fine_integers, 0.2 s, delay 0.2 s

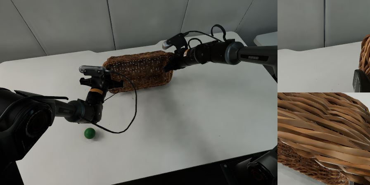R 451 -187 145, 59 20 -79, 39 -92 6, 15. L 453 90 148, 93 -28 -23, -28 -96 0, 13. Camera 2 44 663, 53 -10 -84, -19 -98 0
45062,-18675,14466,-28364,-6074,-9984,1543,45252,9043,14800,23034,-3294,18300,1285

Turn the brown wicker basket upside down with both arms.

44561,-18884,14860,-28414,-6331,-9736,0,44953,8820,14447,23132,-4212,18615,0
